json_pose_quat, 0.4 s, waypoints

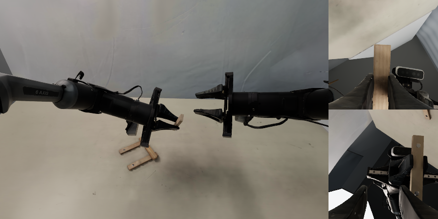R 360 -91 239, 32 91 -25, -81 13 -57, 40. L 347 -28 179, 3 -92 -39, 84 -19 50, 17. Camera -1 5 507, 78 -1 -63, 1 -100 2
{"right": {"position": [0.360, -0.091, 0.239], "rotation": [0.583, -0.633, 0.475, 0.182], "gripper": 0.040}, "left": {"position": [0.347, -0.028, 0.179], "rotation": [0.491, 0.725, 0.408, -0.258], "gripper": 0.017}}

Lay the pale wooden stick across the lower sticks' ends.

{"right": {"position": [0.383, -0.158, 0.233], "rotation": [0.571, -0.621, 0.530, 0.091]}, "left": {"position": [0.314, -0.010, 0.132], "rotation": [0.348, 0.816, 0.393, -0.242], "gripper": 0.000}}
